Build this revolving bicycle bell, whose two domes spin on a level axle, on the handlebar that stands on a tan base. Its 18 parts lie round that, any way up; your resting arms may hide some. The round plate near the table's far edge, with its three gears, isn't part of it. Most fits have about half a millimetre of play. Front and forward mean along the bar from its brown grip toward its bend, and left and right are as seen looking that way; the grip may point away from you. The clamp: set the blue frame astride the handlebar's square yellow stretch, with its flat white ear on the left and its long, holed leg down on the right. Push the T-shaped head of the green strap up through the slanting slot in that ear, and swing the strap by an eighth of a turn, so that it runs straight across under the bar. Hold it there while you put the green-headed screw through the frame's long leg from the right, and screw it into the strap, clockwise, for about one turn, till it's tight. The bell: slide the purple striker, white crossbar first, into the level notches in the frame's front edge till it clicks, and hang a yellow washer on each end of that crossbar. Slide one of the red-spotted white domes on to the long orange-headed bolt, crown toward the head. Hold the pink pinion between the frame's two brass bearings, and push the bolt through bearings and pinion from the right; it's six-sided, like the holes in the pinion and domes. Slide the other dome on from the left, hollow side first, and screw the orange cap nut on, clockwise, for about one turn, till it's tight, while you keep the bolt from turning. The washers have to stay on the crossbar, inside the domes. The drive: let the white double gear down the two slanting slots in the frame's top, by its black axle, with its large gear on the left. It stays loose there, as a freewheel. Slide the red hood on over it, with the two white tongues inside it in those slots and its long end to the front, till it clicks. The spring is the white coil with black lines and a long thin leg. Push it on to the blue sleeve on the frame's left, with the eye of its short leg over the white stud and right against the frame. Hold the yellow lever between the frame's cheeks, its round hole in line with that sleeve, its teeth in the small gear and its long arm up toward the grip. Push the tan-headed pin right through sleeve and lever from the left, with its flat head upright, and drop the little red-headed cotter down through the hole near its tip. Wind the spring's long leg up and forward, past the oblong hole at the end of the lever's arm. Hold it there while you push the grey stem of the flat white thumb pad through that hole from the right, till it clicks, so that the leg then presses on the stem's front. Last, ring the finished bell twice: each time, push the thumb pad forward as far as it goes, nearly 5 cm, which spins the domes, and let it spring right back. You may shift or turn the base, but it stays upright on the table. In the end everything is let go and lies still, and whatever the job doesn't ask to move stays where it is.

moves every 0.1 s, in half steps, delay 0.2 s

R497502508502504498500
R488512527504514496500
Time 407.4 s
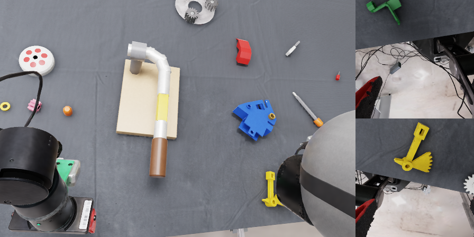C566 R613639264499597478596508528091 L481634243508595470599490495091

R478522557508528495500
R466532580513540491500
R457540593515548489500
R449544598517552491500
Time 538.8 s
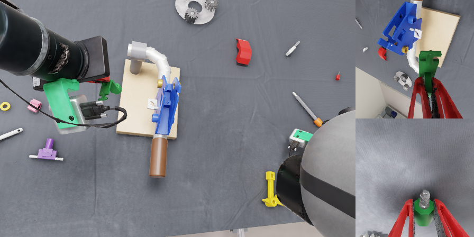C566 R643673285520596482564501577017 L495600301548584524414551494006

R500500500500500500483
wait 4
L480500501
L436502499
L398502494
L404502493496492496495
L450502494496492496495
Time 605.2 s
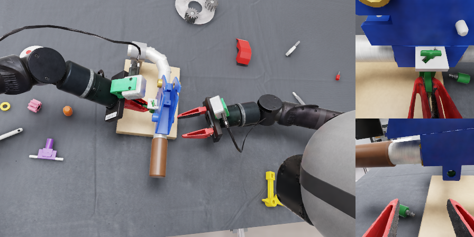C566 R538657300405517474477516596046 L518648309585553494493500400006

R497508484513494465500 L502504498
R499508484514506469500 L502504498
R501508484516512475500 L502504498
R505506486511508485500 L502504498
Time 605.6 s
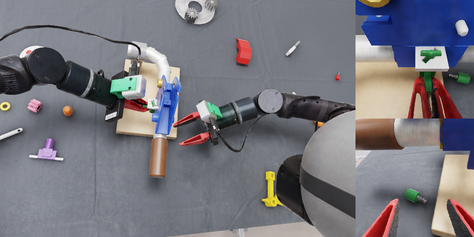C566 R536660296414542472478519596046 L518648309585553494493500400006

R507508488511514491500 L502504498
R507510488513524489500 L502504498
R507510482511518493500 L502504498
R507510482510516499500 L502504498
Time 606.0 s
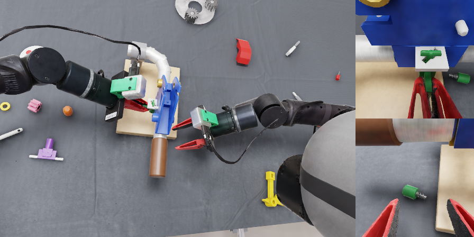C566 R536661294416552486492512599046 L518648309585553494493500400006

R509514487508520499500 L502504498
R509514483508520501500 L502504498
R507512486506514500500 L502504498
R507512486504512502500 L502504498
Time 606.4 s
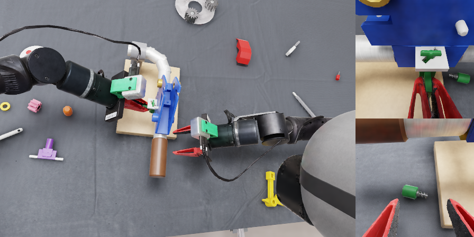C566 R536662292415553501505506600046 L518648309585553494493500400006

R505510490504514504500 L502504498
R507510486504514506500 L502504498
R507510486504512506500 L502504498
R507510488504512504500 L502504498
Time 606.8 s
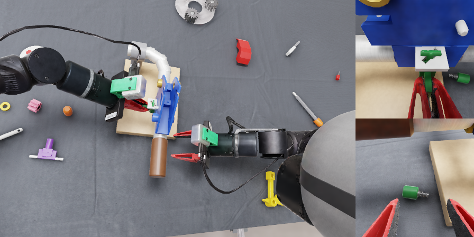C566 R536663290414549511514503599046 L518648309585553494493500400006

R507508492502508502500 L502504498
R505508492500504502500 L502504498
R502506498500504502500 L502504498
R500506498500504502500 L502504498
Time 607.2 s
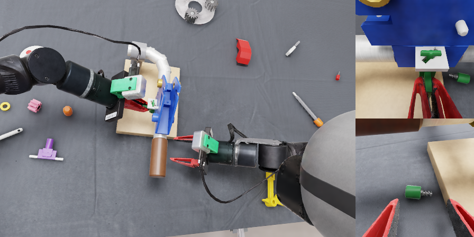C566 R536664288413547516519501598046 L518648309585553494493500400006

R500506498502504502500 L502504498
R498506496502504502500 L502504498
R498506496500504502500 L502504498
R496506498500504504500 L502504498
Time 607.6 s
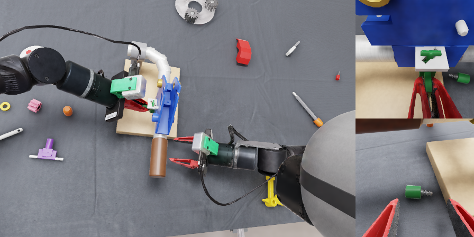C566 R536665288413545519521500598046 L518648309585553494493500400006

R496506498 L502504498
R496506496500502502500 L502504498
R496504498500504504500 L502504498
R496504498 L502504498
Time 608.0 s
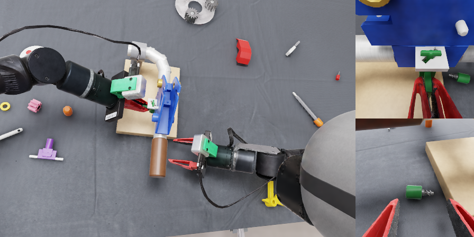C566 R535665288412544520523501597046 L518648309585553494493500400006

R496506496502502502500 L502504498
R496504498502504502500 L502504498
R498504498 L502504498
L502504498
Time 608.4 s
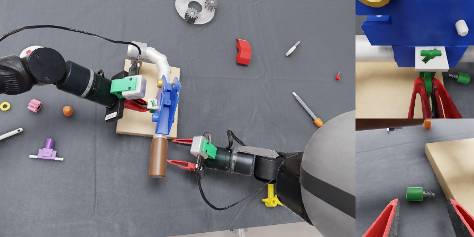C566 R534666287412541523525500597046 L518648309585553494493500400006

L502504498
L502504498
L502504498
L502504498
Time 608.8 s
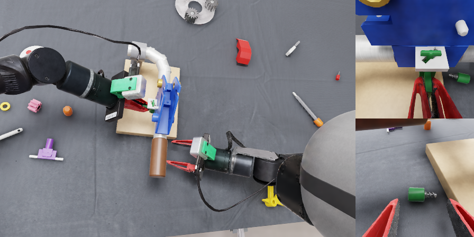C566 R534666287412541523526501597046 L518648309585553494493500400006

L502504498
L502504498
L502504498
L502504498
L502504498
L502504498
L502504498
R496508504 L502504498
R490514505500502500500 L502504498
R488514503500504500500 L502504498
R486512499 L502504498
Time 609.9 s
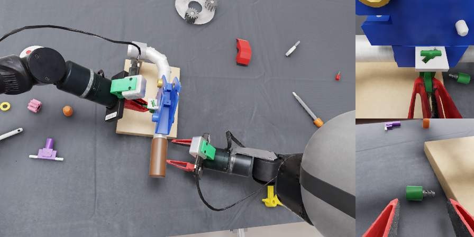C566 R534668288413542524527500596046 L518648309585553494493500400006

R486512499500502500500 L502504498
R486510501 L502504498
R488508499502502500500 L502504498
R488506501 L502504498
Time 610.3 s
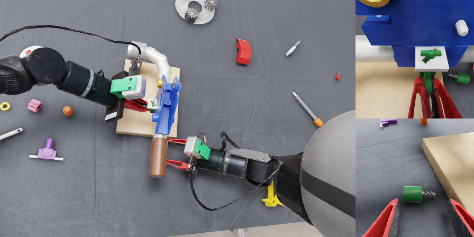C566 R532670289413542526529500596046 L518648309585553494493500400006

R490506499 L502504498
R490504501 L502504498
R490504501 L502504498
R490502501 L502504498
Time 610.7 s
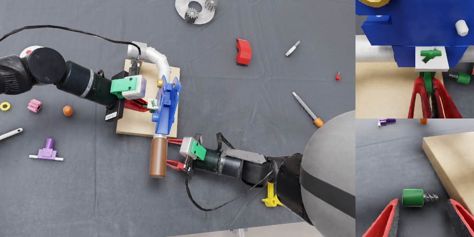C566 R530672289413542527530499596046 L518648309585553494493500400006

R492502501 L502504498
R494502500500502502500 L502504498
R494500500 L502504498
R494500500 L502504498
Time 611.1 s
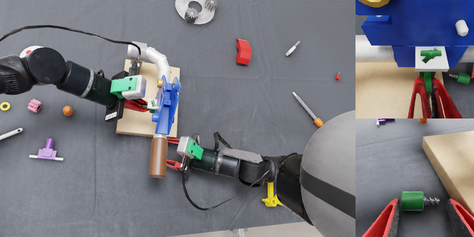C566 R529672290413542528530499595046 L518648309585553494493500400006

R494502502 L502504498
R494502502 L502504498
R494500502 L502504498
R494498502 L502504498
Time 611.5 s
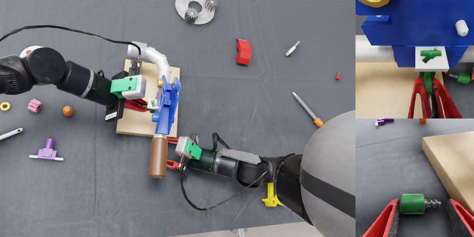C566 R528673290413541528531499595046 L518648309585553494493500400006

R494498502 L502504498
R494500502 L502504498
R494500502 L502504498
R494500502 L502504498
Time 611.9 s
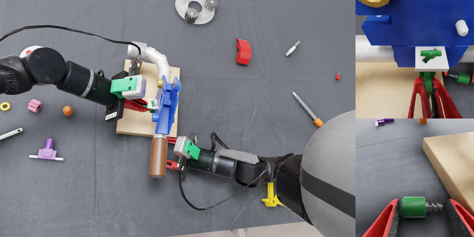C566 R527673290413541528531499595046 L518648309585553494493500400006

R494500502 L502504498
R496498502 L502504498
L502504498
L502504498
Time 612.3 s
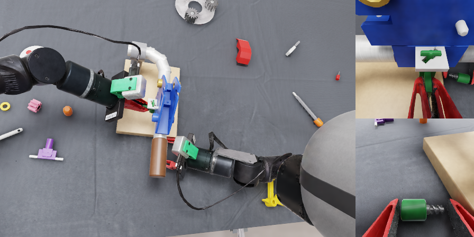C566 R526673290413541528531499595046 L518648309585553494493500400006

L502504498
L502504498
L502504498
L502504498
L502504498
L502504498
L502504498
L502504498
L502504498
L502504498
L502504498
R500502500500498500460 L502504498
R500500500500498500460 L502504498
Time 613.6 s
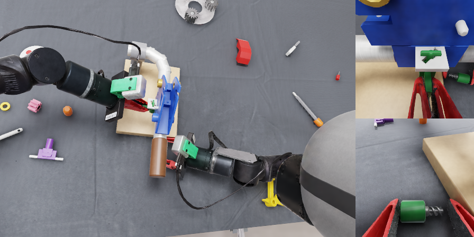C566 R526673290413541528531499595046 L518648309585553494493500400006

R502500502500500500462 L502504498
R502502502500500500462 L502504498
R500502500500500500462 L502504498
R500502500 L502504498
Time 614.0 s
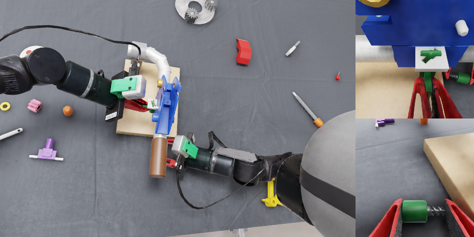C566 R526673290413541527530500595038 L518648309585553494493500400006

L502504498
L502504498
L502504498
L502504498
L502504498
L502504498
L502504498
L502504498
L502504498
L502504498
L502504498
L502504498
R510494497 L502504498
R521488494502498498490 L502504498
R527484492 L502504498
R534486495 L502504498
R536486497 L502504498
R532488496 L502504498
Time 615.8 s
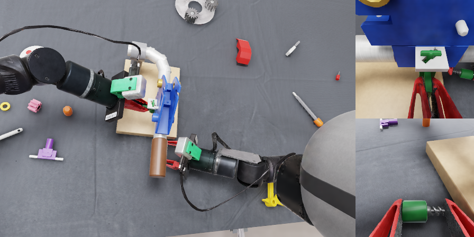C566 R528670288413541527529499596038 L518648309585553494493500400006

R533490492503488488490 L502504498
R531490488506476478490 L502504498
R529486492506472476490 L502504498
R527484494506472476490 L502504498
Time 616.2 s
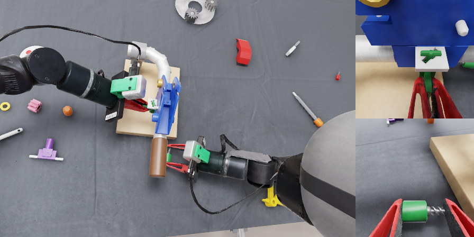C566 R533669285414547519520496598038 L518648309585553494493500400006

R525486490506472478490 L502504498
R521486486508472479490 L502504498
R519488483506472478490 L502504498
R515484481506472478490 L502504498
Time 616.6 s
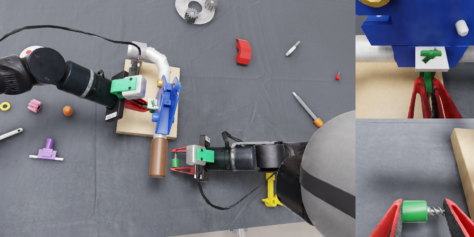C566 R538668281421561504497490600038 L518648309585553494493500400006

R515484481508472479490 L502504498
R512482477507470480490 L502504498
R512484477505468480490 L502504498
R512486479506468478490 L502504498
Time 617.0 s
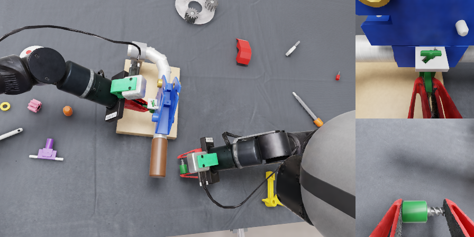C566 R542667277433574492476489596038 L518648309585553494493500400006

R503488488505482488490 L502504498
R501486486505482490490 L502504498
R511490481503476484490 L502504498
R505488484503480488490 L502504498
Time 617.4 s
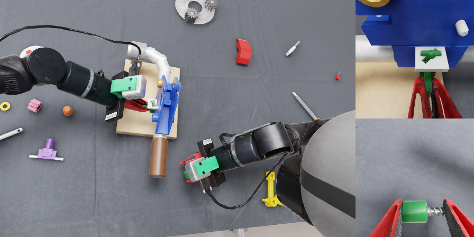C566 R545666274444582484460490591038 L518648309585553494493500400006

R503488486505482490490 L502504498
R507492482505480488490 L502504498
R507490482503480488490 L502504498
R503490486503486492490 L502504498
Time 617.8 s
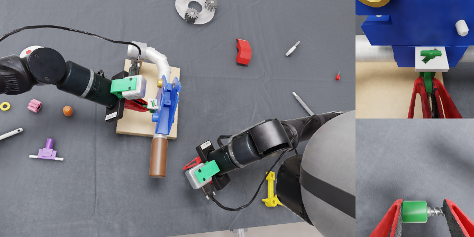C566 R547665272455587479447493585038 L518648309585553494493500400006

R503492488503488492490 L502504498
R507496486503484490490 L502504498
R505496486503484490490 L502504498
R505496488503486490490 L502504498
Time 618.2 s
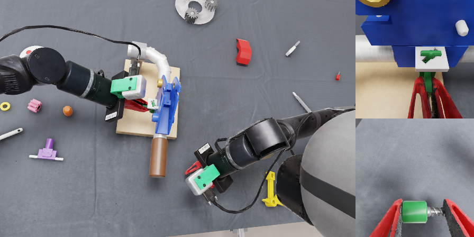C566 R549665269464590477439496579038 L518648309585553494493500400006

R503494492500490494490 L502504498
R500498494500494498490 L502504498
R502504496500494498490 L502504498
R504508496 L502504498
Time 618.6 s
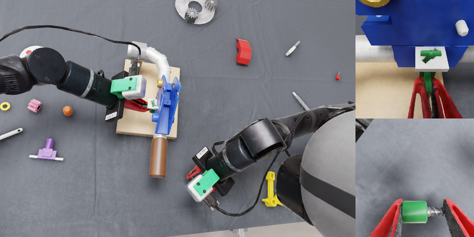C566 R550664268469592475434498575038 L518648309585553494493500400006

R502506496500498498490 L502504498
R502506494 L502504498
R502506494500496498490 L502504498
R502506496 L502504498
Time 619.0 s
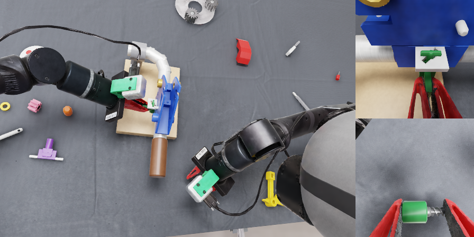C566 R550665267471592475432498574038 L518648309585553494493500400006

R502506496 L502504498
R502506496500498498490 L502504498
R502506496 L502504498
R502506496500498498490 L502504498
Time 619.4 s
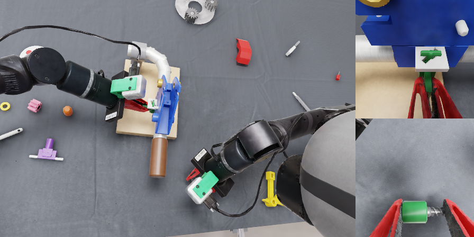C566 R550666267472593475431499573038 L518648309585553494493500400006

R502506496 L502504498
R502506498502496498490 L502504498
R502506498 L502504498
R500504496 L502504498
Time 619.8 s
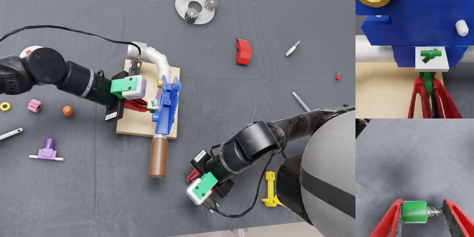C566 R551667267473593475430500572038 L518648309585553494493500400006

R500504496 L502504498
L502504498
L502504498
L502504498
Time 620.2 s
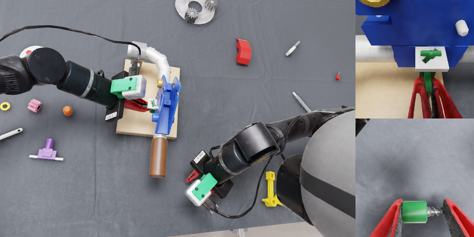C566 R551668266474593475430500571038 L518648309585553494493500400006

L502504498
L502504498
L502504498
L502504498
L502504498
L502504498
L502504498
L502504498
L502504498
L502504498
R500504500 L502504498
R500508500498500500490 L502504498
R500510500 L502504498
R500508500496502500490 L502504498
R500506498 L502504498
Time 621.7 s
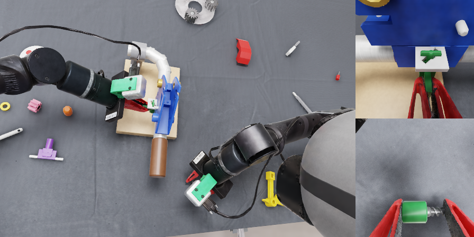C566 R551669266474593475429500571038 L518648309585553494493500400006

R502506498 L502504498
R502508498 L502504498
R502508500498504500490 L502504498
R502506500 L502504498
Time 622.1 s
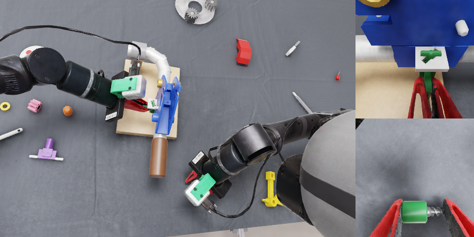C566 R551670266474593474430500571038 L518648309585553494493500400006

R502506500 L502504498
R502504502 L502504498
R502506502 L502504498
R502506502 L502504498
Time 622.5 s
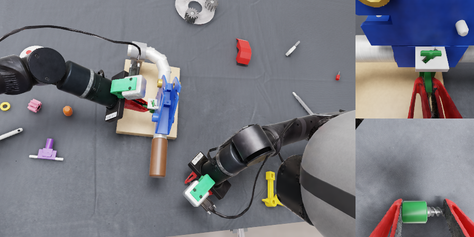C566 R550671266474593474430500571038 L518648309585553494493500400006

R502508500498502500490 L502504498
R500508500 L502504498
R502508502 L502504498
R502506500498502500490 L502504498
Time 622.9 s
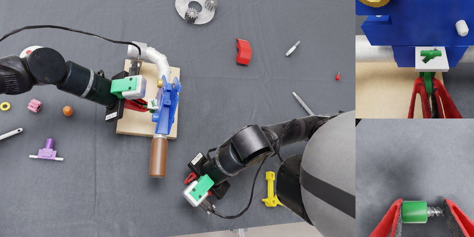C566 R550672266474593473430501572038 L518648309585553494493500400006

R502504500 L502504498
R502504502 L502504498
L502504498
L502504498
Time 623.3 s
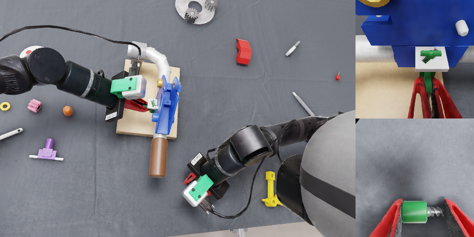C566 R550673265474593473430501572038 L518648309585553494493500400006

L502504498
L502504498
L502504498
L502504498
L502504498
L502504498
L502504498
L502504498
L502504498
L502504498
R500500500500500500514 L502504498
R500500498500500500509 L502504498
R500500498500500500507 L502504498
L502504498
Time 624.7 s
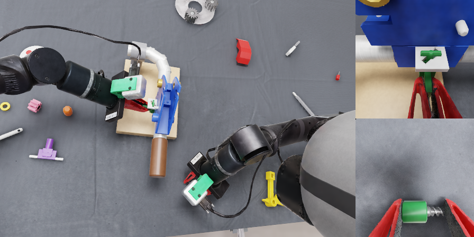C566 R550673266473592473431501572047 L518648309585553494493500400006

R502488502 L502504498
R504476504 L500504498
R506474506 L502504498
R505472510 L502504498
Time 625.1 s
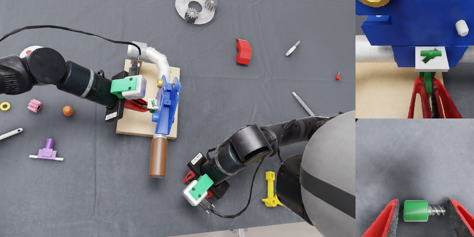C566 R551672265473592472431502572047 L518648309585553494493500400006

R505470508 L502504498
R503474508 L502504498
R505474508 L502504498
R505472508 L502504498
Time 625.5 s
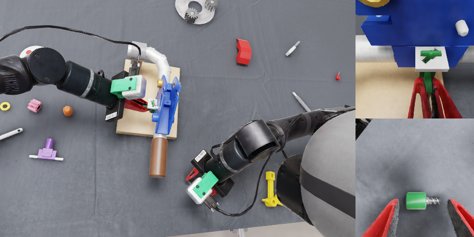C566 R551667267473592472431502572047 L518648309585553494493500400006

R505476508 L500504498
R502486506 L502504498
R502494502 L502504498
L502504498
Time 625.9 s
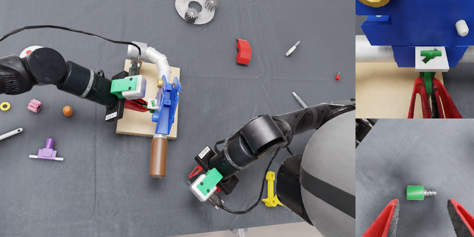C566 R552663268474593473431502572047 L518648309585553494493500400006

L502504498
L502504498
L502504498
L500504498
L502504498
L502504498
L502504498
L502504498
L502504498
L502504498
R500500496499514508489 L502504498
R503500492499528514489 L502504498
R511504491501532514493 L502504498
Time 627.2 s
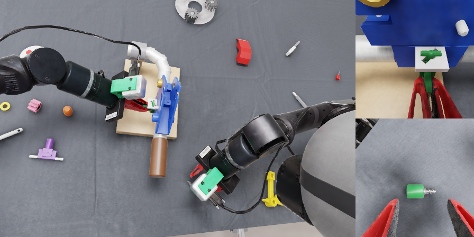C566 R552662268470592474434500575042 L518648309585553494493500400006

R513506489501532514500 L502504498
R513504489499532516500 L502504498
R513504489499534516500 L500504498
R515506491499534514500 L502504498
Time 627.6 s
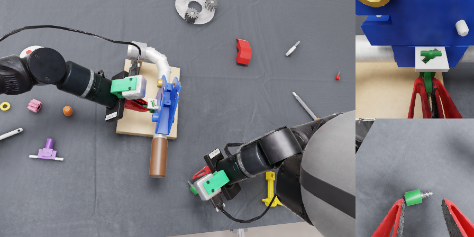C566 R552662266454587483453493588036 L518648309585553494493500400006

R513506487499532514500 L502504498
R513504487499532514500 L502504498
R513504485499532514500 L502504498
R513506485499534514500 L502504498
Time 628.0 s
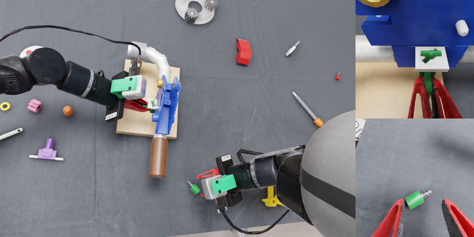C566 R553661266442581496477488597036 L518648309585553494493500400006

R513506483499534516500 L502504498
R511506481497532516500 L502504498
R513506481497532514500 L502504498
R511506483499532514500 L502504498
